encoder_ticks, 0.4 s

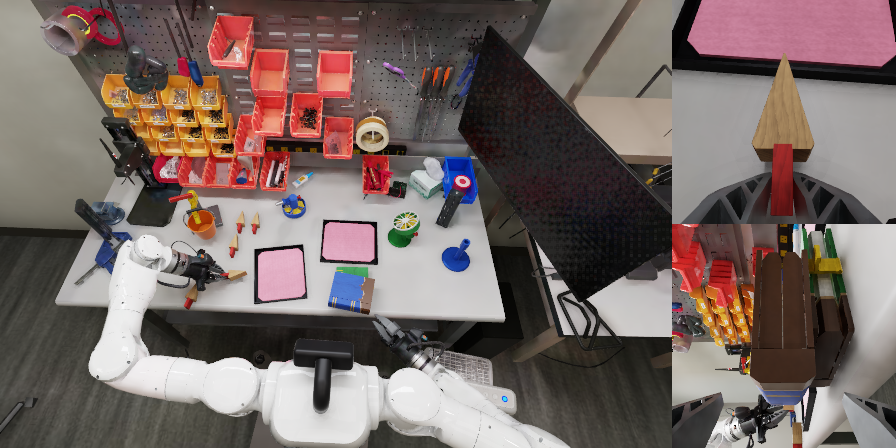R joints -10 21 -54 -127 123 6 50, 256 -145 54, 68 73 0, -1 0 -100, 65. L joints -2 -3 6 -76 -39 1 -84, 384 393 48, 16 -58 -80, -97 -26 0, 10. Camera -113 -34 1198, 54 3 -84, 7 -100 1
1929,2290,1432,608,3448,2121,2619,65,2022,2016,2112,1181,1607,2055,1094,10

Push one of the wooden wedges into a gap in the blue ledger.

1986,2171,1388,589,3525,2021,2571,66,2022,2016,2111,1180,1607,2055,1094,0
